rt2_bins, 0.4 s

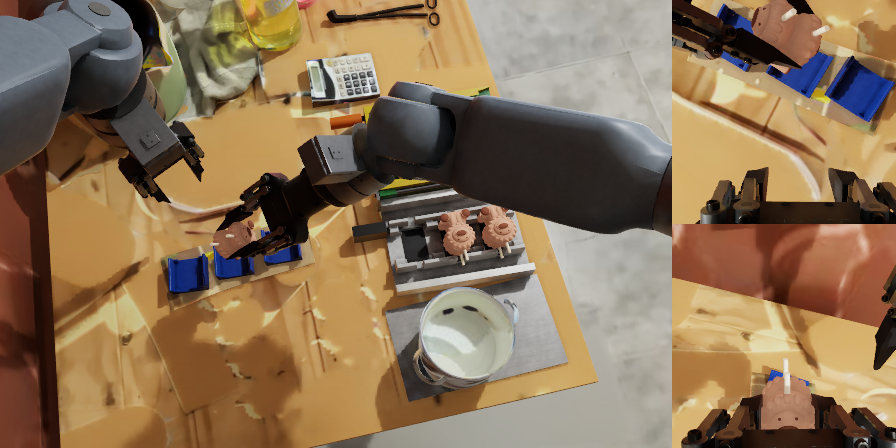R 417 193 107, -23 78 -59, 90 40 18, 36. L 492 262 108, 0 1 -100, -65 76 0, 47. Camera 158 -8 868, 35 8 -93, 3 -100 -7

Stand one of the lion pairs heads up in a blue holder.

0 125 159 126 151 166 93 255 128 128 128 128 128 128 136
